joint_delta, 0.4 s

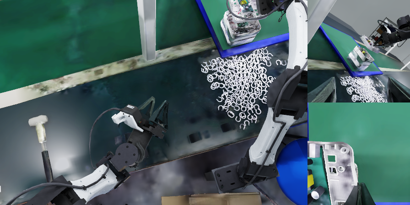R joints -24 125 123 -59 -11 -22, 502 -493 175, 51 -2 -86, 2 -100 3, 2. L joints -64 103 37 69 -21 -39, 263 -79 187, 74 -67 4, -53 -55 64, 56. Camera 56 -10 1047, 24 -7 -97, -27 -96 0

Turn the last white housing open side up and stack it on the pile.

R499515486459500475498 L500500500500500500501
